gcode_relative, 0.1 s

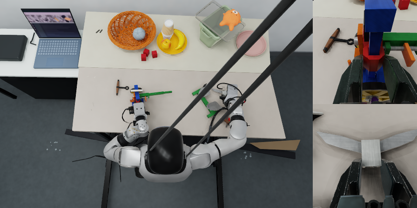R 355 -350 13, 64 -1 -77, -2 -100 0, 22. L 287 132 83, 92 19 -34, 18 -98 -6, 22. Camera -37 39 1046, 31 0 -95, 1 -100 1

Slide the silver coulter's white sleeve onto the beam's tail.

T1 G91 G1 X0.0 Y0.0 Z0.0 A-0.1 B0.0 C-0.1 S0.0
T2 G91 G1 X0.0 Y0.0 Z0.0 A0.0 B0.0 C0.0 S0.0
